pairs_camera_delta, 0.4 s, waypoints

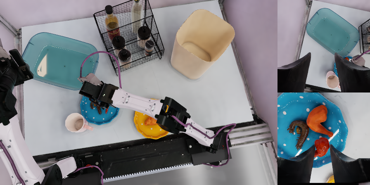R -157 33 1024, -26 -6 96, 71 -69 15, 33. L -401 -80 708, -28 -58 76, 94 -33 9, 54. Camera 1046, -1 -26 -97

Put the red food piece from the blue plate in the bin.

R: position x=+110 y=-78 z=-123 rotation rx=+0.9 ry=+2.9 rz=+11.3 grip=-33 | L: position x=+0 y=+0 z=+0 rotation rx=+0.0 ry=-0.1 rz=-0.1 grip=+1
